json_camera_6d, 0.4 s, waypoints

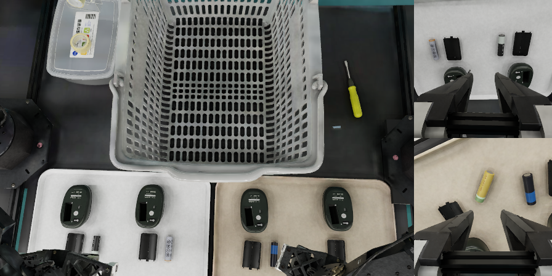R 197 248 684, 3 24 97, -92 -38 12, 32. L -207 217 598, 3 25 97, -99 -8 5, 25. Camera 797, -3 -24 -97
{"right": {"position": [0.197, 0.248, 0.684], "rotation": [-0.394, 0.896, -0.206, -0.919, -0.376, 0.121], "gripper": 0.032}, "left": {"position": [-0.207, 0.217, 0.598], "rotation": [-0.095, 0.964, -0.247, -0.995, -0.084, 0.055], "gripper": 0.025}}

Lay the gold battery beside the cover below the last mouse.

{"right": {"position": [0.197, 0.263, 0.707], "rotation": [-0.670, 0.727, -0.154, -0.742, -0.645, 0.184], "gripper": 0.032}, "left": {"position": [-0.207, 0.217, 0.598], "rotation": [-0.094, 0.964, -0.247, -0.995, -0.084, 0.054], "gripper": 0.026}}
